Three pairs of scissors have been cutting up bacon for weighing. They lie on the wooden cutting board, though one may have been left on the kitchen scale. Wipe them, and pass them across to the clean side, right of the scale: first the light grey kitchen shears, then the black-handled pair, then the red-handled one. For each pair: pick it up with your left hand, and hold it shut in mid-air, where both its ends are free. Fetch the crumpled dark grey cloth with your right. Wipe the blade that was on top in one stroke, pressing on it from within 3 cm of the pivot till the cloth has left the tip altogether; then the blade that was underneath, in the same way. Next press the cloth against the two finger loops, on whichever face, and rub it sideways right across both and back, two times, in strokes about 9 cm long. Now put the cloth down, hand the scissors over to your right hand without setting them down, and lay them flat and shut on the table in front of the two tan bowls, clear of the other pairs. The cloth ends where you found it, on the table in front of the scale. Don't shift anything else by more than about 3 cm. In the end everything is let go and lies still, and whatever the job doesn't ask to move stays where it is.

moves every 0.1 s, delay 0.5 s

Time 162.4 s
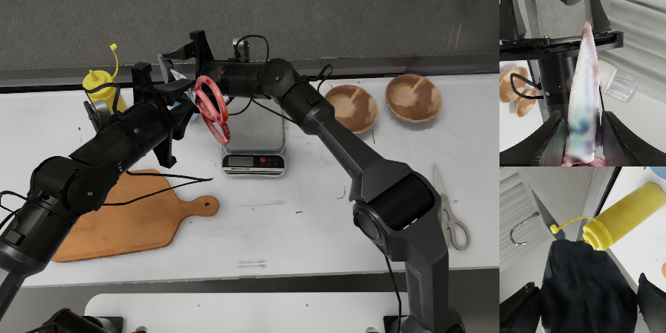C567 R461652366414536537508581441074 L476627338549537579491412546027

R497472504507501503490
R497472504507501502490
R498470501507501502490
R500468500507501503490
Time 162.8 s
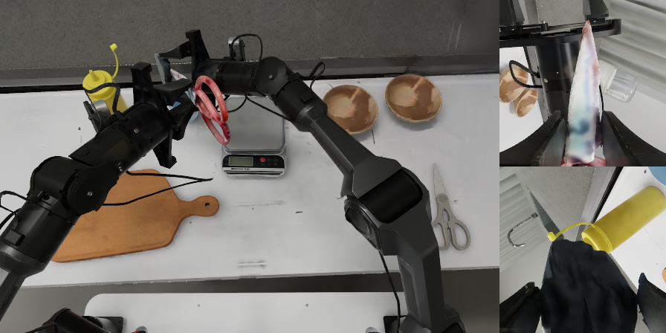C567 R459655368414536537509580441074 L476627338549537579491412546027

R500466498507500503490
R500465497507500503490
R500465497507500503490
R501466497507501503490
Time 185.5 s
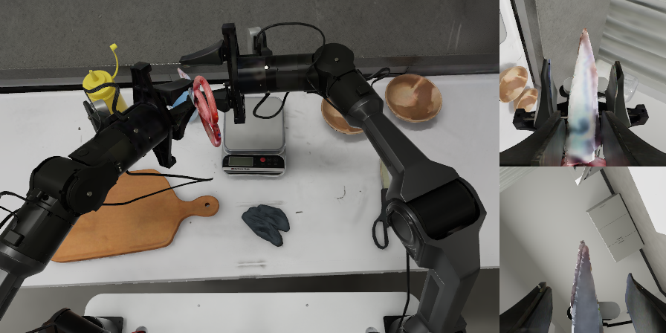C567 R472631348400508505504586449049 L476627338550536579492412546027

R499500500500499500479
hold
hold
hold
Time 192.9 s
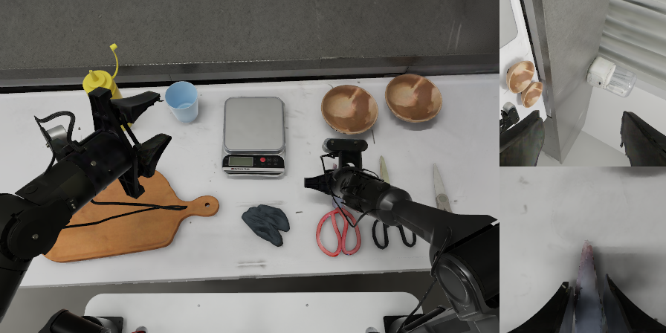C567 R544711334497589545600504499022 L467620324550537578492412546059

R500501499500501500540
R500501499500500500540
R500490499500500500535
R499479500500500500520
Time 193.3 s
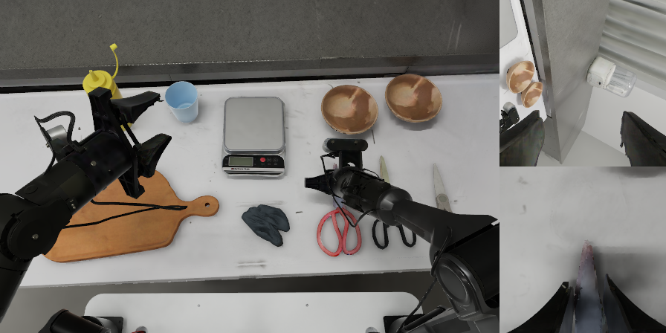C567 R545711334497589545600504499022 L467620324550537578492412546059

R504458503501501499506
R507442507503502499500
R514433505504502500500
R519432501504502502500
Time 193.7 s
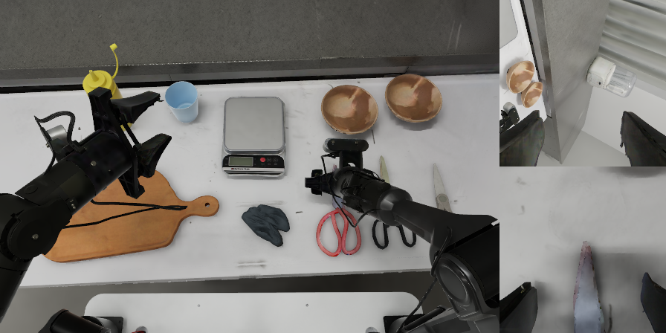C567 R545711334497589546600504499086 L467620324550537578492412546059

R525433496506501503500
R527435493507500504500
R531437491510499503500
R533439489512499502500
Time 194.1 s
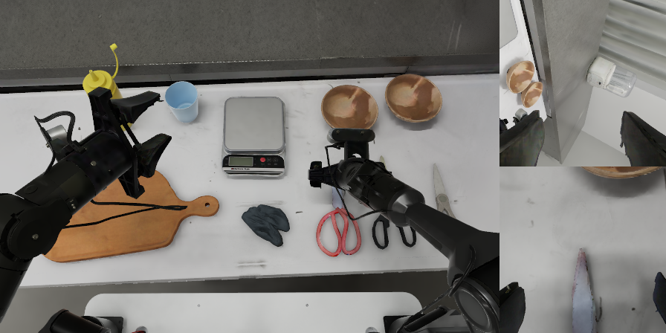C567 R546698335499588547600503498099 L467620324550537578492412546059

R535442487515500500500
R537444485516500498500
R539446483518502496500
R540448481520503493500
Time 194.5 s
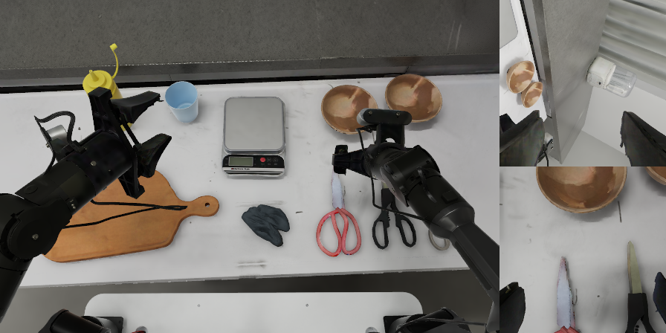C567 R555677333497586551600506495099 L467620324550537578492412546059

R525464490515502495500
R510481499508500498500
R501493506504499500500
R499496509503499501500
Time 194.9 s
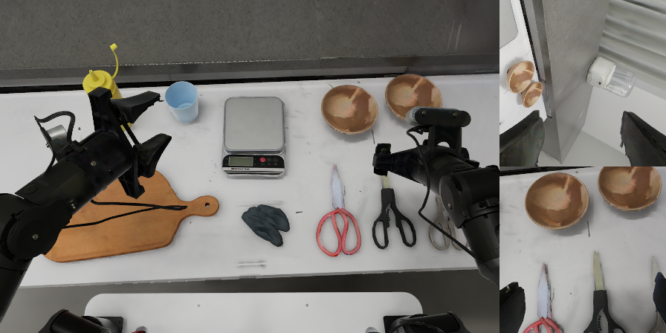C567 R568660326499578563600506495099 L467620324550537578492412546059

R499495510504500501500
R498494510504500502500
R499495509503500501500
R499496508
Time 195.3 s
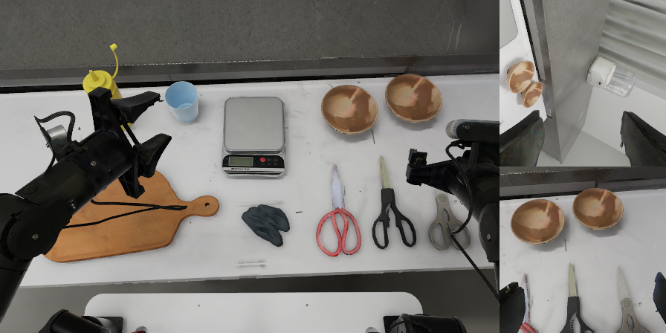C567 R577650320505570572600500493099 L467620324550537578492412546059

R500497506
R500497504
R500497502
hold
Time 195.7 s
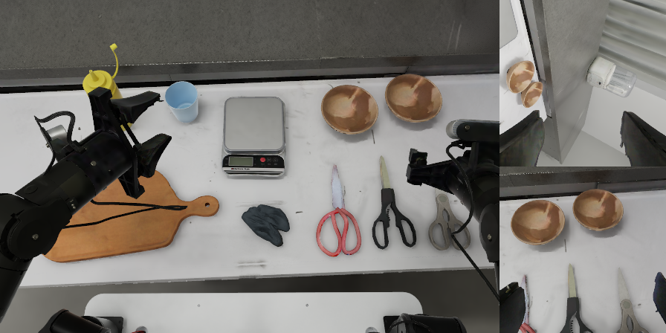C567 R577650321504569572600501494099 L467620324550537578492412546059

hold
hold
hold
hold
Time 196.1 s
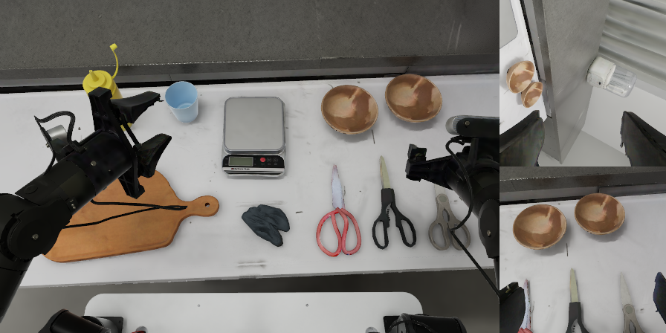C567 R576649322504568573600501494099 L467620324550537578492412546059

hold
hold
hold
hold
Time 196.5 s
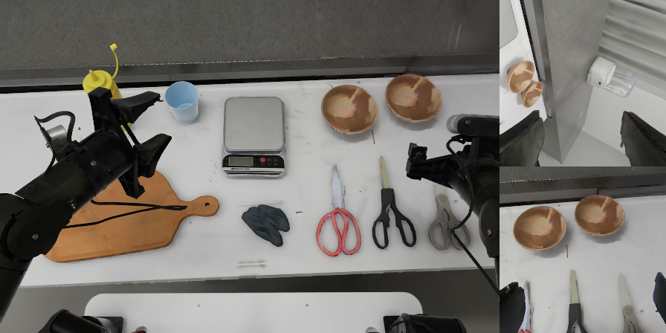C567 R576649323504568573600501494099 L467620324550537578492412546059

hold
hold
hold
hold
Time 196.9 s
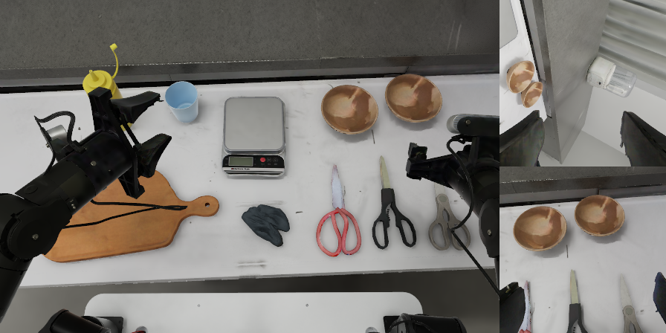C567 R576649323504568574600501494099 L467620324550537578492412546059

hold
hold
hold
hold
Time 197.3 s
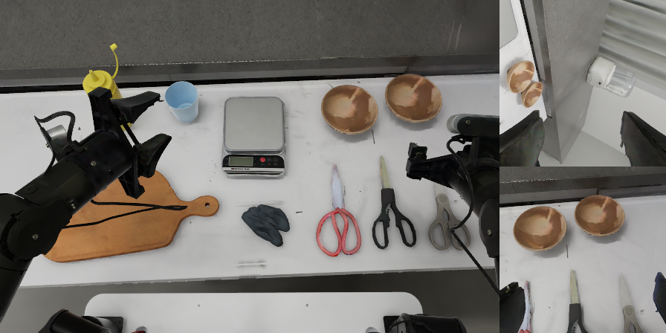C567 R576649323504568574600501494099 L467620324550537578492412546059

done
